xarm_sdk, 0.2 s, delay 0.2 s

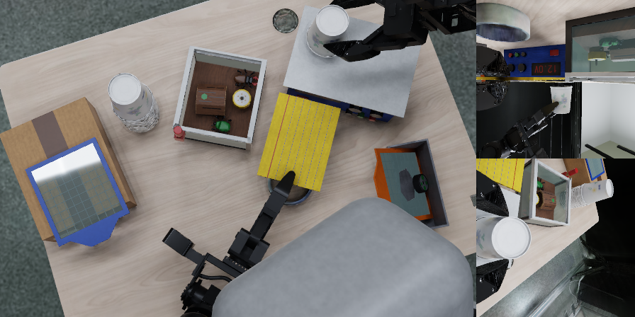R 484 -216 161, 34 69 -64, 90 -43 0, 62. L 274 -80 87, 66 -75 0, 0 0 100, 3. Camera 157 50 1233, 15 -5 -99, -31 -95 0
right.set_servo_cartesian([483.6, -215.8, 160.5, 179.6, -50.3, 64.7])
right.set_gripper_position(566)
left.set_servo_cartesian([273.7, -80.2, 86.9, 90.2, -0.1, 41.5])
left.set_gripper_position(32)

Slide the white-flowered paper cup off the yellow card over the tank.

right.set_servo_cartesian([481.2, -217.1, 148.3, 180.0, -50.0, 64.5])
right.set_gripper_position(529)
left.set_servo_cartesian([273.7, -80.2, 86.8, 90.3, -0.1, 41.4])
left.set_gripper_position(0)
